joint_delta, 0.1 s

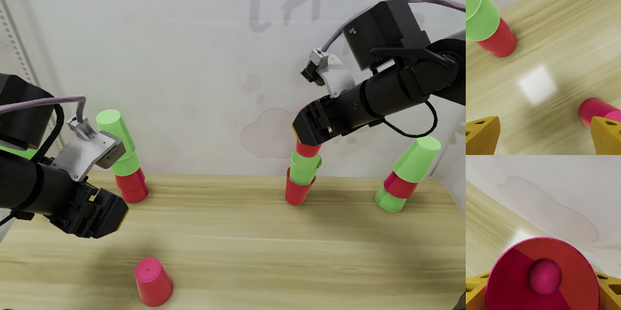R joints 32 78 70 -44 1 1, 311 -120 220, 54 32 -78, 51 -86 0, 59. L joints -15 48 49 -62 9 16, 189 236 173, 42 -27 -86, -54 -84 0, 66. Camera -84 56 544, 70 -6 -71, -6 -100 2

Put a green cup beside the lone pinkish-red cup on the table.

R500500500500500500488 L560563573493514519502
